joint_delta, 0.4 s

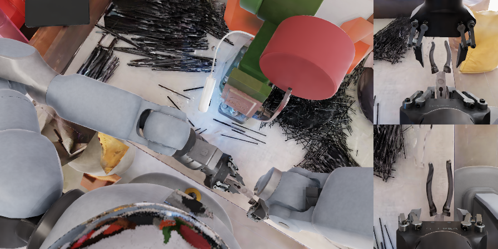R joints -110 -73 53 141 -83 27 -10, 207 -146 69, 1 1 -100, -100 2 -1, 70. L joints 21 -42 51 -129 -34 41 15, 207 -97 54, -2 -71 -70, -100 2 0, 23. Camera 118 12 920, 19 11 -98, 51 -86 0

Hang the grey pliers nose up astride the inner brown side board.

R516511488508486499512507 L485534499486510487527477
